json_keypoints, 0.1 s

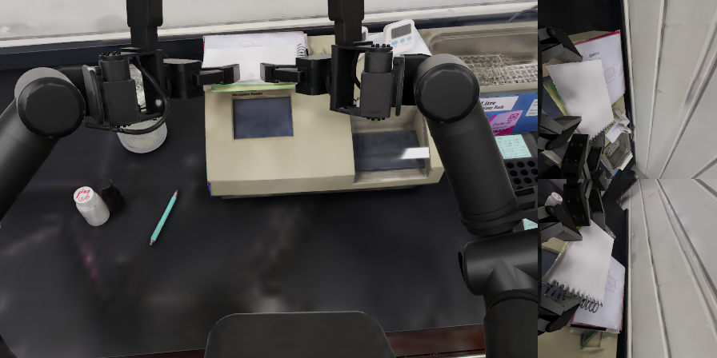R 606 10 285, 62 63 -46, 52 -77 -37, 80. L 603 121 284, 67 -57 -48, -45 -82 35, 79. Camera 5 7 859, 54 3 -84, 2 -100 -3
{"right": {"points": [531.9, -65.6, 340.2, 580.5, 49.0, 303.0, 632.0, -28.0, 266.3]}, "left": {"points": [522.4, 188.9, 341.6, 580.6, 80.0, 301.6, 625.1, 161.0, 267.3]}}

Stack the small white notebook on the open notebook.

{"right": {"points": [561.7, -59.2, 345.0, 609.7, 54.8, 307.0, 659.8, -19.5, 270.5]}, "left": {"points": [553.6, 183.8, 347.2, 609.8, 74.5, 307.1, 654.3, 152.5, 272.4]}}
